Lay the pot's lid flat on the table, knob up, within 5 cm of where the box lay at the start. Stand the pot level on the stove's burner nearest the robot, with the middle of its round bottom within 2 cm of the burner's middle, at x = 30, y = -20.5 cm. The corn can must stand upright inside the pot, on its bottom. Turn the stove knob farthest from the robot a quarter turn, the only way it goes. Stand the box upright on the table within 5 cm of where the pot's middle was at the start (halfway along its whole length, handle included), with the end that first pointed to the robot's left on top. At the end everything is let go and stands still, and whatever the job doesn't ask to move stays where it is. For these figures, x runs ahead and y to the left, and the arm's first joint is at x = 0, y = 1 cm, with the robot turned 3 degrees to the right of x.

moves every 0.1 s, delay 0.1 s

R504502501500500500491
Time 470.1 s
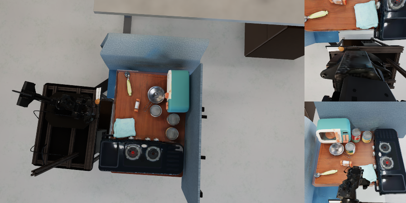C585 R425727259501600495508505600051

R507504503500499500491
R519508508500499500495
R530513512
R543519517501496502500
R550522520502496503500
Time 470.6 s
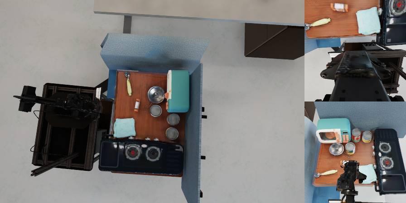C585 R436732263503600495509505599043

R554524522502497503500
R554524522501497503500
R554524523501497503500
R555525523501497502500
R555526523
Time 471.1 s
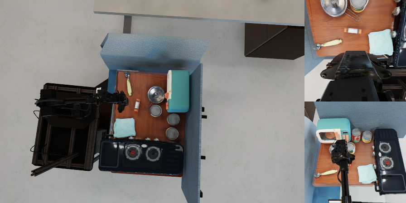C585 R462741272502600498507502600043

R554526522
R555526523501498502500
R555527523
R548532520501499502500
R541537518
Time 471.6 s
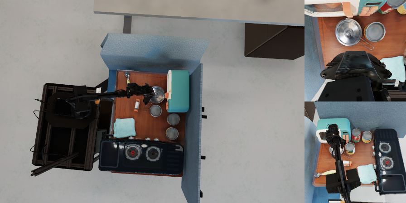C585 R493753284502600500506500600043

R526543513
R514547508
R505537505
R499528503
R498513502
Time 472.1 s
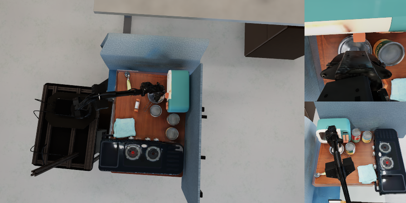C585 R502771287502600500506499600043

R497506502
R498502502
R498501502
R498502502
R498502502
R499501502
hold
